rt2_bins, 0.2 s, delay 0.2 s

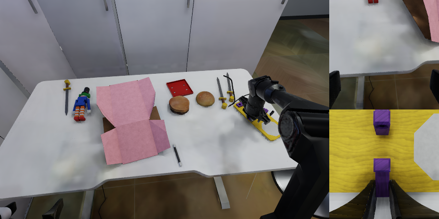R 412 -417 29, 14 -30 -94, -92 -40 0, 14. L 92 288 155, 79 2 -61, 0 -100 -4, 100. Camera -15 -10 607, 65 -5 -76, -7 -100 0

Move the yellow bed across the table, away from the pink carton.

0 128 128 128 128 128 128 255 128 128 128 128 128 128 0
